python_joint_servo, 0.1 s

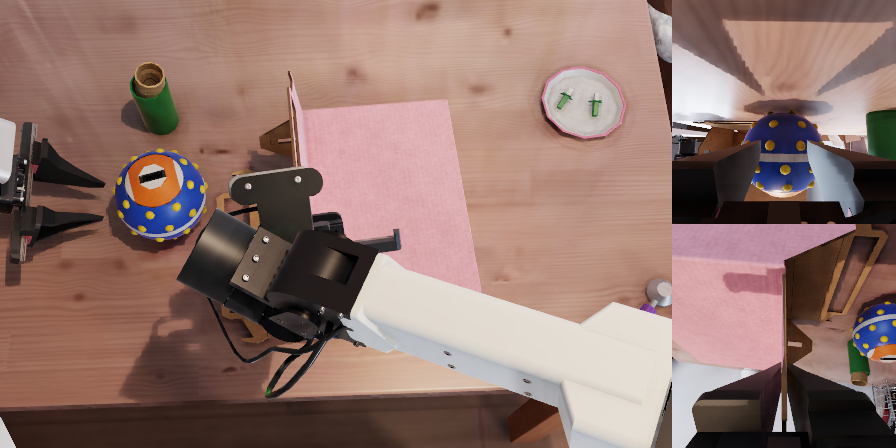R joints 63 114 98 -57 37 51, 289 42 176, 64 -5 -76, -6 99 -11, 3. L joints 20 140 101 -82 57 127, 391 292 45, 2 -89 -46, 100 3 -1, 41. Camera -2 29 885, 39 -2 -92, -4 -100 0
right.servo_j([1.096, 1.990, 1.712, -0.998, 0.652, 0.895])
right.gripper.move(0.003)
left.servo_j([0.342, 2.437, 1.755, -1.436, 0.998, 2.219])
left.gripper.move(0.041)

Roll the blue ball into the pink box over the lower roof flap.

right.servo_j([1.103, 2.052, 1.797, -1.036, 0.656, 0.960])
right.gripper.move(0.000)
left.gripper.move(0.042)
